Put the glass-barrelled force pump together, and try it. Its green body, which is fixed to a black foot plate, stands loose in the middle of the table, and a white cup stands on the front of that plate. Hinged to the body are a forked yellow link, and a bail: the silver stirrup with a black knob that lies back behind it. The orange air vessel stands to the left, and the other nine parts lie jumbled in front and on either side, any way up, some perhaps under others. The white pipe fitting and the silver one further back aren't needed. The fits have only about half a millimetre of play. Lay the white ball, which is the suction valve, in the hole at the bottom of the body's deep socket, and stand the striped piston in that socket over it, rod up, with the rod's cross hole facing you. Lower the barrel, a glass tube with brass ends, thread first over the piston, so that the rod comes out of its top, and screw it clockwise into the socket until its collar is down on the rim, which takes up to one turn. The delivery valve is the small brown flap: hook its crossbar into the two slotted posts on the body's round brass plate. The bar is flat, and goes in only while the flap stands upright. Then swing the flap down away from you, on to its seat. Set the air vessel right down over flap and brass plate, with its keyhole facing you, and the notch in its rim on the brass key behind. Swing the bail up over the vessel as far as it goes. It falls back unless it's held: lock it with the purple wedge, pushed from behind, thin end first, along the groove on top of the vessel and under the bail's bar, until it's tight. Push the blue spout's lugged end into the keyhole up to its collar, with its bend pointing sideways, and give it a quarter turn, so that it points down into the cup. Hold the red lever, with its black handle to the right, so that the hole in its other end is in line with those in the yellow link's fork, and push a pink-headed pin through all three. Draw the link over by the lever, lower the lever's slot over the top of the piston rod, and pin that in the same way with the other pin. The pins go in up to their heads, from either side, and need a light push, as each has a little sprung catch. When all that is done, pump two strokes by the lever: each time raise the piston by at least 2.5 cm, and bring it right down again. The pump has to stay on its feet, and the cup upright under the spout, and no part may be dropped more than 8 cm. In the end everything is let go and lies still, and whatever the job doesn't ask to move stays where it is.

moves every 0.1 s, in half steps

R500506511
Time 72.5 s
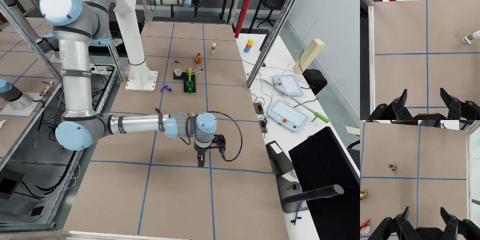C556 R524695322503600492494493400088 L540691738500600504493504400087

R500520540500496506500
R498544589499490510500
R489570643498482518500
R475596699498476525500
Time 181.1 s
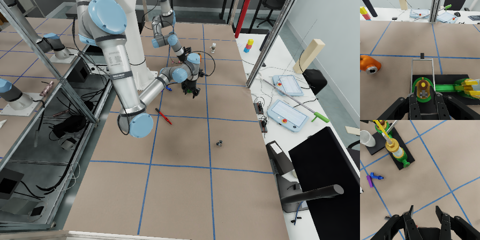C556 R516710447500600500583500444066 L520728551549587500498500400038

L494456498
L492452499
L492450499
L492450499
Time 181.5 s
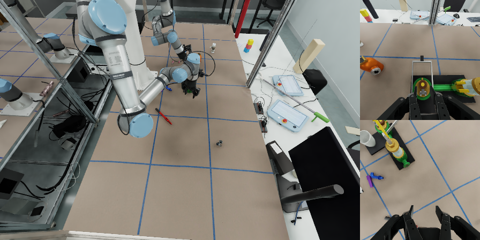C556 R516710447500600500583500444066 L519723551549587500498500400038

L494460500
L496472499
L496484499
L498492499
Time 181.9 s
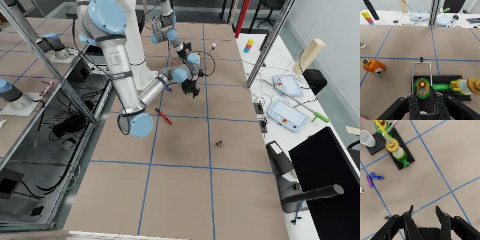C556 R516710447500600500583500444066 L519719551549587500498500400038

L498496499
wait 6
L506502508499498502500
L521510531497490508500
L545518565496478516500
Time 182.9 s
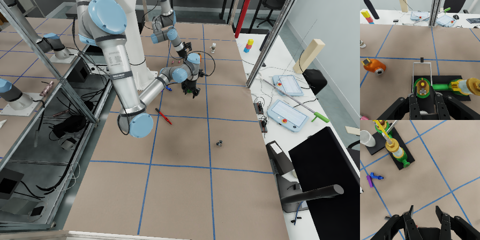C556 R516710447500600500583500444066 L519719552549587499499500400038

L569526605496464524500
L590528647492448533500
L603522681490434541500
L608512704486424546500
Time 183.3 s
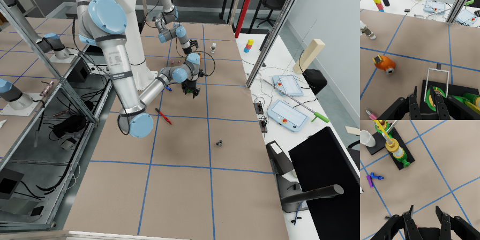C556 R516710447500600500583500444066 L529722568536593505519498402038

L603496715482416549500
L595480715478412549500
L580464703477414547500
L567454681476420543500
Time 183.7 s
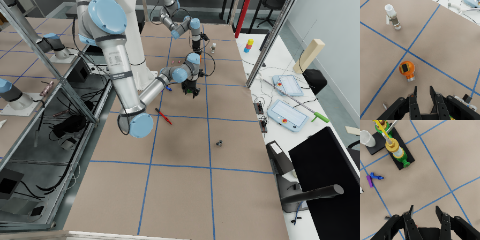C556 R516710447500600500583500444066 L541720593515599506552498414038

L551452648479430535500
L536460608482446526500
L521472571488464517500
L512484543494480511500
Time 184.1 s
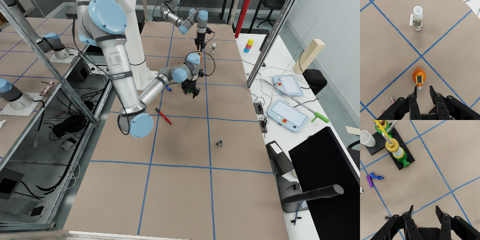C556 R516710447500600500583500444066 L546715608502600501571499430038

L507492522496490505500
L504498512
L502500507
L501502504
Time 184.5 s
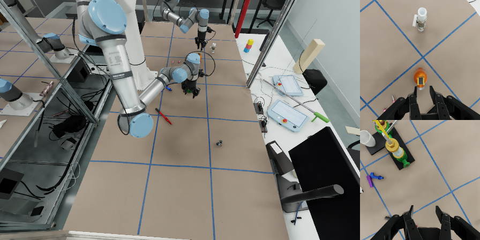C556 R516710447500600500583500444066 L546714609500600499573500432038

hold
hold
hold
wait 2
L500512500500500500512
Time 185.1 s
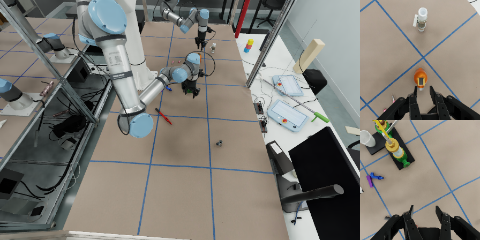C556 R516710447500600500583500444066 L547715610500600499573500432038

L499524502502500501512
L497534503502500501512
L495544502502500501512
L495540502
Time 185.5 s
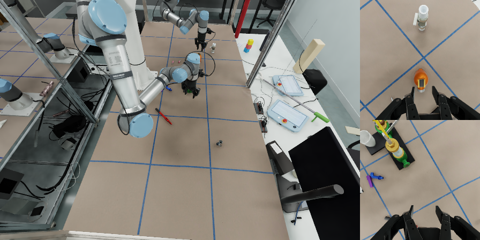C556 R516710447500600500583500444066 L546718610500600500573500432050

L497542501
L497542501
L497544501
L497542501
